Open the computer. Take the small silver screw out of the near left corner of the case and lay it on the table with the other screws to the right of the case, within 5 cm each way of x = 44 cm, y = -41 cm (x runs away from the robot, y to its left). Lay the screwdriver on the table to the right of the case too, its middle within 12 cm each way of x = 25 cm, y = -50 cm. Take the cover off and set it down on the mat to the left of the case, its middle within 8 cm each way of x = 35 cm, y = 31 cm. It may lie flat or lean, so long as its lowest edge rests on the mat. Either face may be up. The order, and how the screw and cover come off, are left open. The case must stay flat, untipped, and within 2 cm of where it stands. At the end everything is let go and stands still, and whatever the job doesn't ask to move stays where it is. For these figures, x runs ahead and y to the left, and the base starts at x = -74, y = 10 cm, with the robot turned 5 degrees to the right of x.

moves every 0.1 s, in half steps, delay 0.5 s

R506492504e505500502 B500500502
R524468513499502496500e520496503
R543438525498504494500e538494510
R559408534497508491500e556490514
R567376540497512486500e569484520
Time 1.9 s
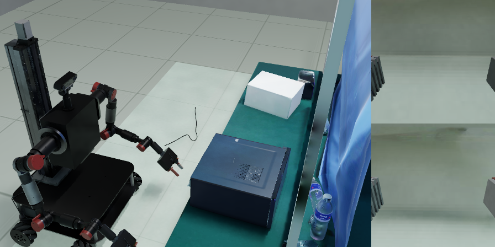C534 R443935577568568475466500406071e324895614 L492948763568569474466498406070e376897812 E500515

R569346544498516482500e580476527
R564318543498522475500e587468531
R550290544497528469500e593460535
R529272539502534463500e592450537
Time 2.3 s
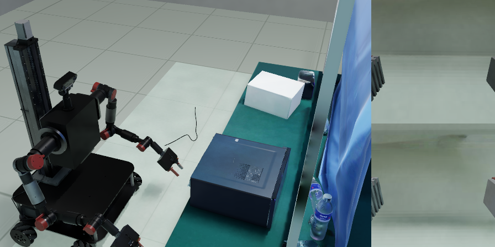C534 R448927580569567472463500407071e329894617 L492948763568569474466498406070e376897812 E500515

R505260538507538455500e591442540
R475260538511538447500e581438543
R449266537515538442500e575434543
R425288535521536440500e565432541
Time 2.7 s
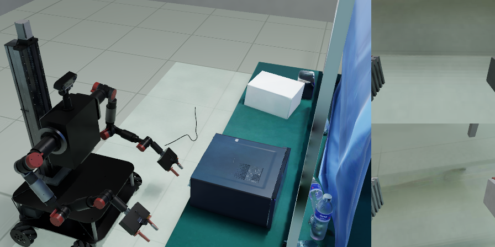C534 R462893590573555461449506414071e346888623 L492948763568569474466498406070e376897812 E500515

R411312536525532440500e557432541
R404344534526528442500e548436538
R409374530524522447500e535444534
R420408526523516456500e527454529
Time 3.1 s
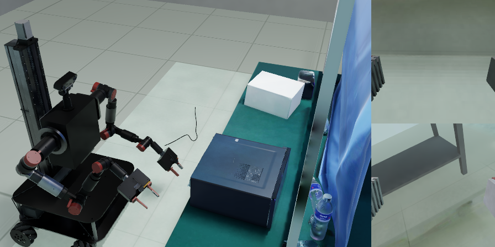C534 R460843598575533442433534433071e364877632 L492948763568569474466498406070e376897812 E500515

R439438520518510466500e519464519
R464464511510506480500e510480509
R487484505504502492500e505490502
R496494501
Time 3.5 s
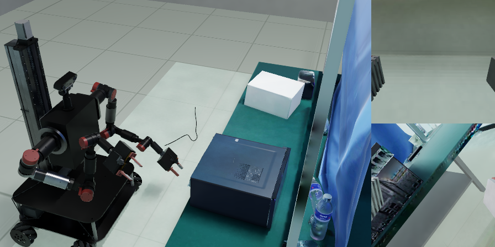C534 R442806604569514429443572459071e375864641 L492948763568569474466498406070e376897812 E500515

R498496501
R500496500
R500496500
R498494501
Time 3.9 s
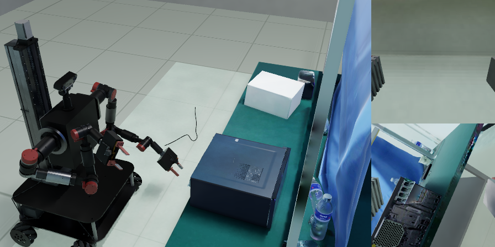C534 R431796607566509426457586472071e378858645 L492948763568569474466498406070e376897812 E500515

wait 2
Re511492471
Re521482446
Re522476437
Re522472435
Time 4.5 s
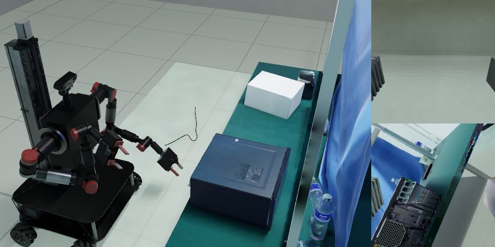C534 R431795608566509426457586472071e379857645 L492948763568569474466498406070e376897812 E500515

Re515470435
R499502496e508470438
Re506460426 Le498464494
Re502458434 L500496500
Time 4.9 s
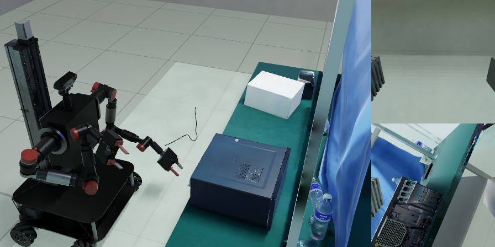C534 R431795608567509426458586472071e381855639 L492948763568569474466498406070e376897812 E500515

R499504496e501466442
R499510498e498470446 L500504500
R499516498e493470439 L500512500
R499510496e493470445 L498508501
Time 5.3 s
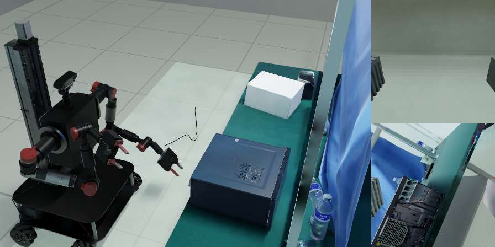C534 R431795608567508426458587472071e383852632 L492949763568569474466498406070e376895812 E500515

R499512496e492472454 L498510501
R499514498e490474455 L500512500
R499516498e491474457 L499512498
R499516498e492474460 L497510499
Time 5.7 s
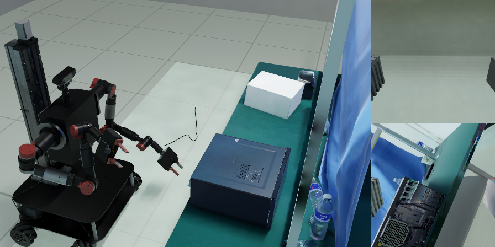C534 R431793608567508426458587472071e383845623 L492947763568569474466498406070e376889811 E500515

R499516498e491476463 L498514501
R499514498e489474464 L500514500
R499514498e490474465 L499510498
R499512498e491474469 L497508499
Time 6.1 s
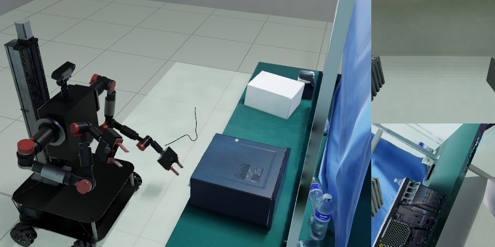C534 R431793608567508426458586472071e382839617 L492947763568569474466498406070e376882809 E500515

R499512498e491474469 L498512501
R499512498e490474472 L498514501
R499514498e491476474 L499510498
R499512498e491476475 L499508498
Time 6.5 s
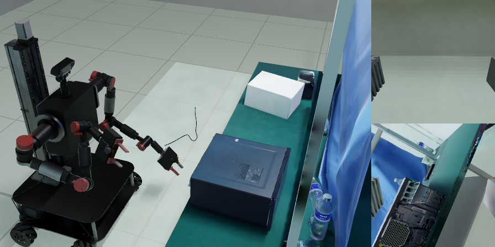C534 R431793608567508426458586472071e380834611 L492947763568569474466498406070e377877807 E500515

R499512498e492476477 L497512499
R499512498e492476477 L497512499
R499512498e493476479 L499510498
R499510498e491476482 L499508498
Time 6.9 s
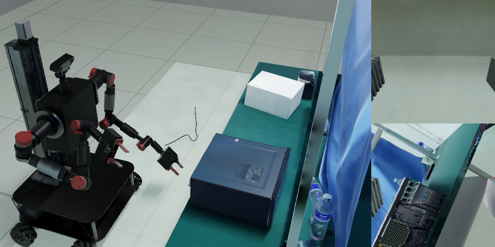C534 R431793608567508426458586472071e379829607 L492947763568569474466498406070e378871805 E500515

R499510498e491476482 L497510499
R498510501e494476483 L497510497
R498510501e495478485 L499508496
R499510498e493480486 L497510499
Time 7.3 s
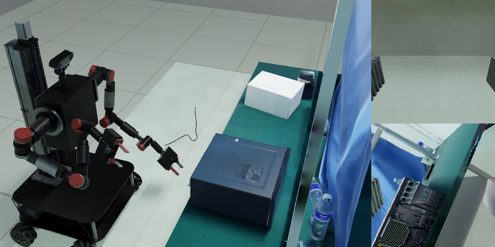C534 R431793608567508426458586472071e378825604 L492947763568569474466498406070e379866803 E500515

R499510498e493480486 L497510499
R500512500e493476486 L497512499e520470472
R500506500e496478489 L497506499
R500508500e494480489 L499508496
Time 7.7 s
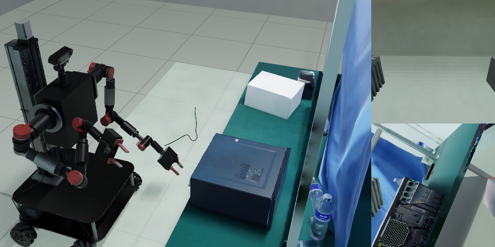C534 R431793609567508426458586472071e377820602 L492947764568569474466498406070e381861800 E500515

R499506498e495484491 L499504496
R499510498e495486491 L497508499
R500506500e498488494 L499504496
R500508500 L497508499
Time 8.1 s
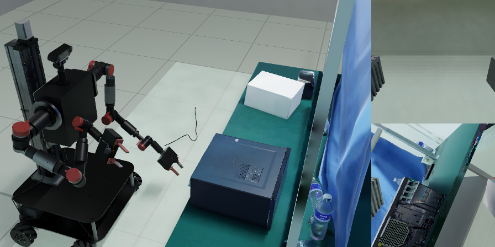C534 R431793609567508426458586472071e376817600 L492948764568569474466499406070e383857797 E500515

R500506500 L498508501
R500504500 L500506500e510490492
hold
hold
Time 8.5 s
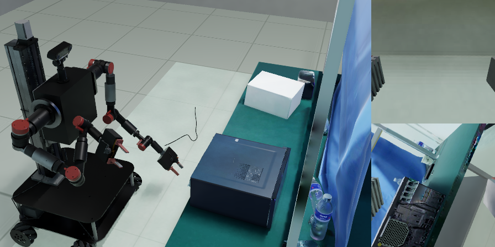C534 R431794608567508426458586472071e376814599 L492947764568569474466498406070e384853794 E500515

B505500506
B509499511
B513499516
B515499519
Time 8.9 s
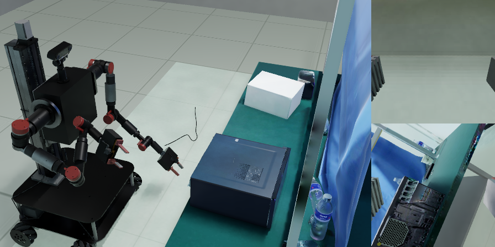C534 R431794609567508426458586472071e376814599 L492948764568569474466499406070e385853793 E500515

B515499520
B515498520
B515498520
B516498520
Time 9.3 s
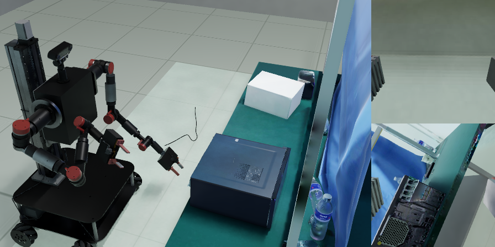C534 R433794609568508427459586471071e378814599 L493948765568569475467498406070e385853793 E500515

B516498521
B516498521
B516498521
B515499521
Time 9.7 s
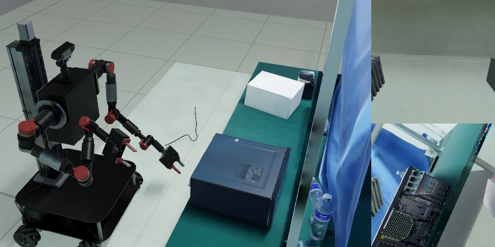C534 R441794612570508429460586470071e386814599 L495948769569569477470498405070e387853794 E500515

B515499520
B515499520
B515499520
B516499520
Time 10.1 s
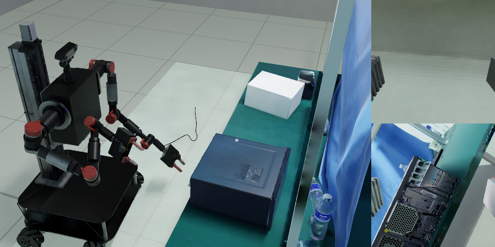C534 R449794614573508432461586468071e395814599 L496948774570569480474498403070e387853794 E500515

B516499520
B516499521
B516500521
B515500521
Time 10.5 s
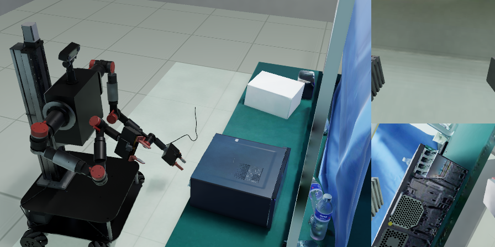C534 R457794617576508435462586467071e403814600 L498948779570569483478498402070e388853795 E500515

B515500520
B515500520
B516499520
B516499520
